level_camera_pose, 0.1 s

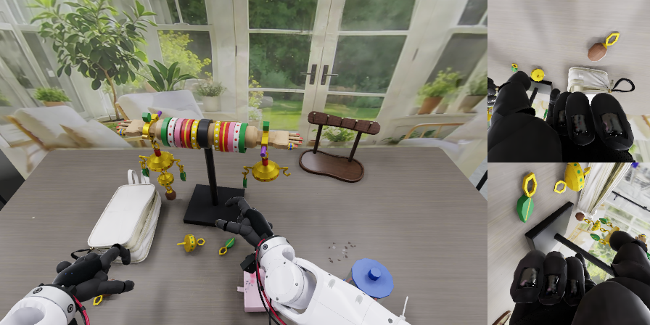R -55 582 404, -97 10 24, -26 -24 -94, 61, tips -37 -114 209, -23 -186 206, -10 -117 108, 4 -115 106, 15 -113 97. L -266 572 249, 61 77 20, -42 10 90, 46, tips -27 131 200, -11 175 192, -8 129 111, 4 125 96, 20 119 86. Camera 690, -1 68 73, 100 1 0
R486645351403510524474476406061t500500500i500500500m500500500r500500500l500500500 L433643312561577520458510590046t500500500i500500500m500500500r500500500l500500500

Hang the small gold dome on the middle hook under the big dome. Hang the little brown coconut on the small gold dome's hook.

R484646350403515521476480405063 L427647311559579520452514587048
